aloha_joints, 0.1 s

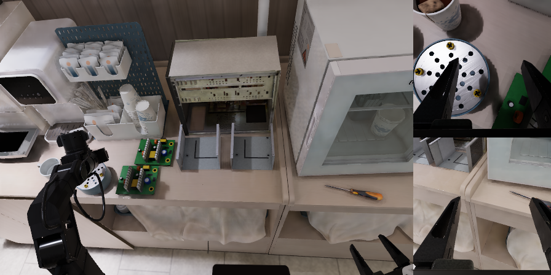R joints 6 25 -11 -7 13 0, 153 -281 170, 94 32 -13, 32 -95 -5, 70. L joints 18 110 -78 14 4 -3, 439 481 122, 62 29 -73, 38 -92 -4, 62. Camera 0 6 845, 56 12 -82, 4 -99 -12
[0.316, 1.922, -1.367, 0.249, 0.069, -0.052, 0.61, 0.097, 0.441, -0.191, -0.121, 0.230, 0.006, 0.70]

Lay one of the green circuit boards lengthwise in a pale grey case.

[0.213, 1.831, -1.294, 0.380, 0.002, 0.013, 0.40, 0.130, 0.482, -0.204, -0.140, 0.237, -0.001, 0.64]
